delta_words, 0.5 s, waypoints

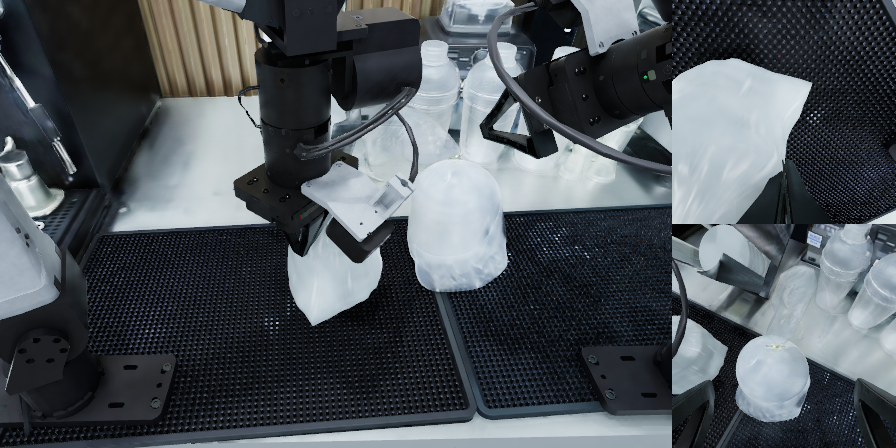R 183 198 395, -40 62 68, 85 -4 53, 93. L -35 312 337, -2 100 0, -62 -1 -79, 2. Camera 427, 0 65 76, 100 0 0

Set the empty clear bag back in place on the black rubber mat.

R right 0 tipaway 0 close 1 L right 5 down 13 away 6 tipright 1 close 2
